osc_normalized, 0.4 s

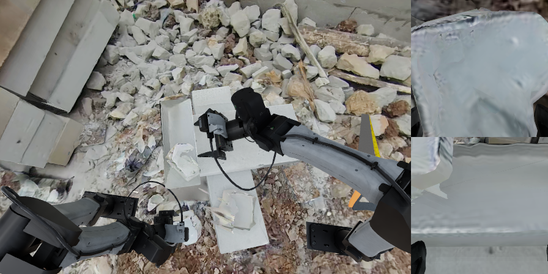R 235 75 280, -21 89 -41, 97 25 4, 97. L -50 154 31, 9 -41 -91, -98 -19 -1, 89. Camera 61 -2 822, 32 11 -94, 13 -99 -7

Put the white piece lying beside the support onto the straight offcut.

[0.023, -0.077, 0.011, 0.000, 0.000, 0.000, -1.00, -0.020, 0.103, 0.256, -0.001, -0.008, 0.010, 0.00]
